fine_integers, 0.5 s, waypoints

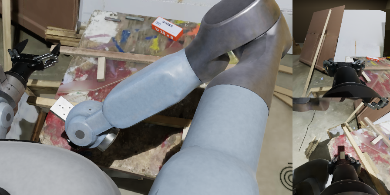R 298 106 18, 23 37 -90, 85 -52 0, 24. L 546 220 153, 95 -12 -28, -14 -99 -2, 103. Camera -6 -206 850, 46 13 -88, 7 -99 -12
29819,10575,1837,-24996,-13975,-5789,2437,54603,21965,15294,24580,-1897,18420,10340

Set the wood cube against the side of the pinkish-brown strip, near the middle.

30574,10195,6805,-25377,-13583,-5760,0,54603,21964,15294,24580,-1897,18420,10340
